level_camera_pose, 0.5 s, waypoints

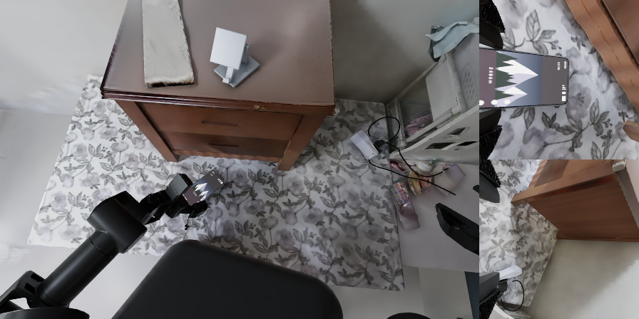R 433 498 91, -31 60 74, 92 -2 39, 82. L -148 878 158, 44 83 36, 64 -1 -76, 73. Camera 931, 0 95 31, 100 0 0
R608625273469560574592498539082 L463719290544583536564499424073

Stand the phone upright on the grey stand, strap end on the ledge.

L465669287562567540557496418050
